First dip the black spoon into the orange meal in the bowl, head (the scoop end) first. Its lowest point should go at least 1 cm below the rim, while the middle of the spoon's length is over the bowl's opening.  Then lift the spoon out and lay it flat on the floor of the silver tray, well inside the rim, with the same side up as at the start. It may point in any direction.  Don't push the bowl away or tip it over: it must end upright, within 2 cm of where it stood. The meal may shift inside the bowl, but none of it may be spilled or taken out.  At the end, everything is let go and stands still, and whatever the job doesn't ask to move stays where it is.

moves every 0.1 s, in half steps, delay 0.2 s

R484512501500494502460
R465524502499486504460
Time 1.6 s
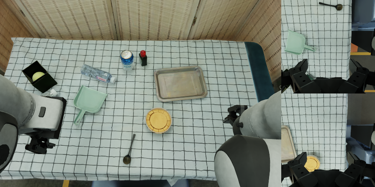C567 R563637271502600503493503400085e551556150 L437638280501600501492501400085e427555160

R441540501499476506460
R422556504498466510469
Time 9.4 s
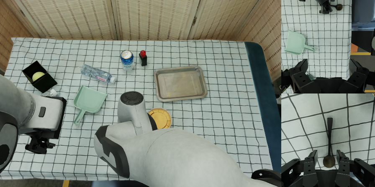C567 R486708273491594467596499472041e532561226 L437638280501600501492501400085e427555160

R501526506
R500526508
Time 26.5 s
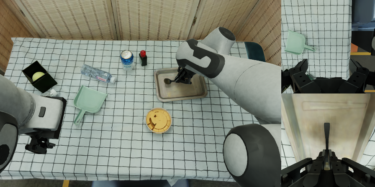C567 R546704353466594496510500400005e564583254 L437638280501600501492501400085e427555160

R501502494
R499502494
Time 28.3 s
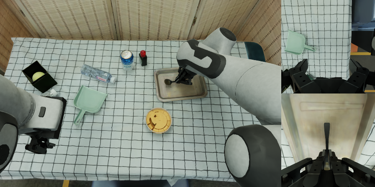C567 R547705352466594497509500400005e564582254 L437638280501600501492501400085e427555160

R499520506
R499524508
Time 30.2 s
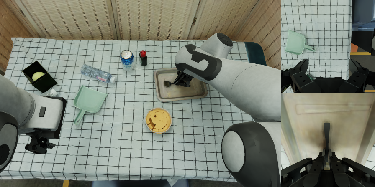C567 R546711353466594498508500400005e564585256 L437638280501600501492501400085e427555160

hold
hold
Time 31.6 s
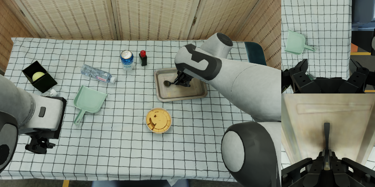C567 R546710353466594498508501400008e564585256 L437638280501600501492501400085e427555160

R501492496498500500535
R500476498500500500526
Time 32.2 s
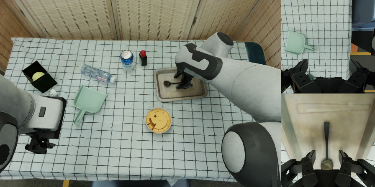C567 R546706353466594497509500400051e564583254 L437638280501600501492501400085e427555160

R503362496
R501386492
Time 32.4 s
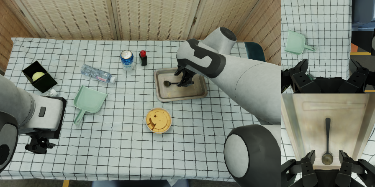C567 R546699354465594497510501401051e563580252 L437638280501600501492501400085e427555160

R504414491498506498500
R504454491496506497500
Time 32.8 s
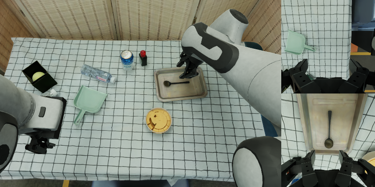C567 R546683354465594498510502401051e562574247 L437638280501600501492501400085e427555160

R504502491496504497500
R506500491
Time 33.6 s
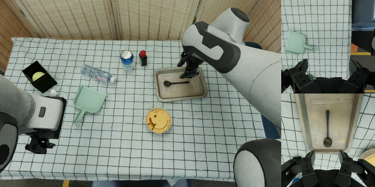C567 R546683353466594497508500400051e562573246 L437638280501600501492501400085e427555160

R500496498
hold
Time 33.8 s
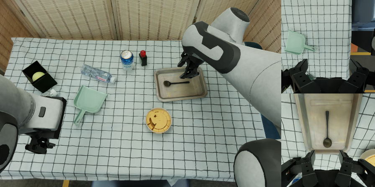C567 R547683353466594497508500400051e562573246 L437638280501600501492501400085e427555160

hold
hold
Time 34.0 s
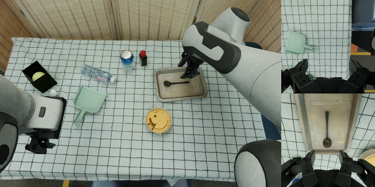C567 R547683353466594497508500400051e562573246 L437638280501600501492501400085e427555160

hold
hold
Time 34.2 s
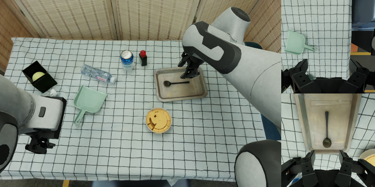C567 R547683353466594497508500400051e562573246 L437638280501600501492501400085e427555160

hold
hold
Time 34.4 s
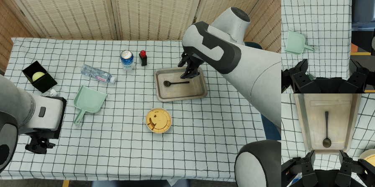C567 R547683353466594497508500400051e562573246 L437638280501600501492501400085e427555160

hold
hold
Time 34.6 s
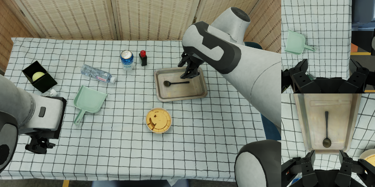C567 R547683353466594497508500400051e562573246 L437638280501600501492501400085e427555160

hold
hold
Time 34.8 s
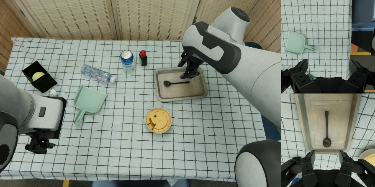C567 R546683353466594497508500400051e562573246 L437638280501600501492501400085e427555160

hold
hold
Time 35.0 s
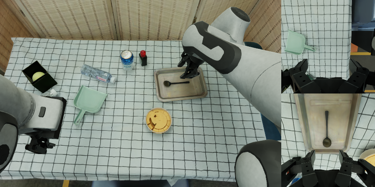C567 R546683353466594497508500400051e562573246 L437638280501600501492501400085e427555160

hold
hold
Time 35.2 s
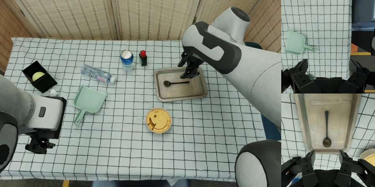C567 R546683353466594497508500400051e562573246 L437638280501600501492501400085e427555160

done
